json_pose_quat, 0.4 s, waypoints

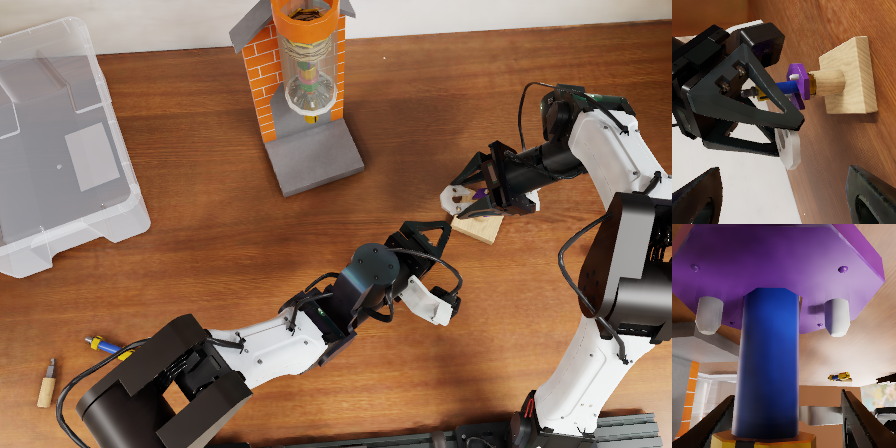R 361 -195 105, 0 72 -70, -100 -3 -3, 48. L 287 -137 132, 56 -76 -33, -20 27 -94, 60. Camera 23 29 893, 37 -3 -93, -8 -100 0
{"right": {"position": [0.361, -0.195, 0.105], "rotation": [0.280, -0.667, 0.636, 0.269], "gripper": 0.048}, "left": {"position": [0.287, -0.137, 0.132], "rotation": [0.182, -0.256, 0.775, -0.548], "gripper": 0.060}}

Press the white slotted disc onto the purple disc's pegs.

{"right": {"position": [0.361, -0.201, 0.101], "rotation": [0.275, -0.665, 0.640, 0.268], "gripper": 0.037}, "left": {"rotation": [0.182, -0.256, 0.775, -0.549]}}
